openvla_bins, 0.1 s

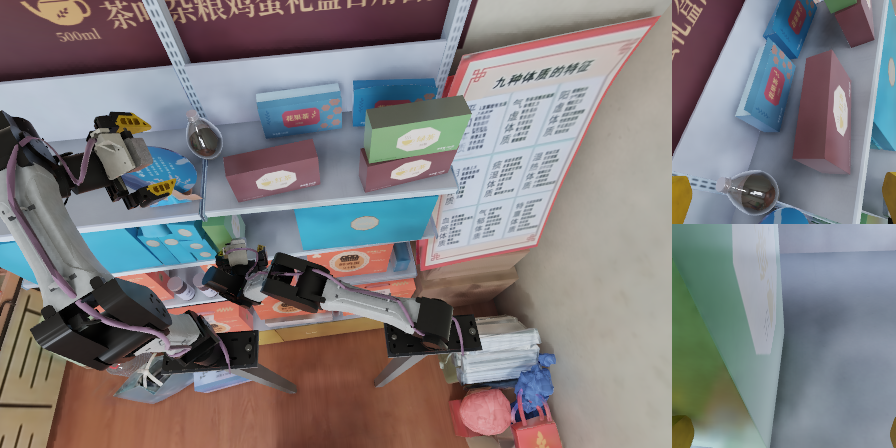R -294 83 1126, -12 -63 77, 99 -12 6, 94. L -312 -119 615, 65 -36 67, 38 92 13, 94. Camera 1093, -2 -47 -88

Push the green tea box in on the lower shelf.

128 128 128 128 128 128 255 128 128 128 128 128 128 255
